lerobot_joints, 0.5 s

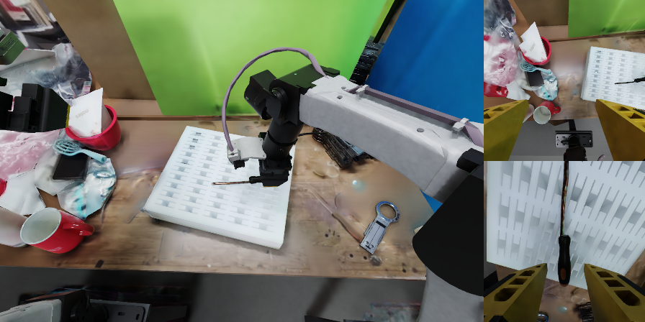R joints 37 121 107 -71 -8 -62, 327 -32 113, -3 16 -99, 99 16 0, 49. L joints 12 77 99 -83 5 12, 280 352 325, 50 1 -87, -1 -100 -2, 94. Camera 57 2 565, 54 5 -84, 6 -100 -1
{"right_j1.pos": 37.1, "right_j2.pos": 121.3, "right_j3.pos": 106.9, "right_j4.pos": -71.4, "right_j5.pos": -8.0, "right_j6.pos": -61.9, "right_grip.pos": 52, "left_j1.pos": 11.8, "left_j2.pos": 76.8, "left_j3.pos": 98.9, "left_j4.pos": -82.7, "left_j5.pos": 5.5, "left_j6.pos": 11.6, "left_grip.pos": 100}

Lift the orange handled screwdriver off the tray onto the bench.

{"right_j1.pos": 37.4, "right_j2.pos": 120.5, "right_j3.pos": 100.2, "right_j4.pos": -65.5, "right_j5.pos": -7.9, "right_j6.pos": -61.3, "right_grip.pos": 52, "left_j1.pos": 11.8, "left_j2.pos": 76.8, "left_j3.pos": 98.9, "left_j4.pos": -82.7, "left_j5.pos": 5.5, "left_j6.pos": 11.6, "left_grip.pos": 100}
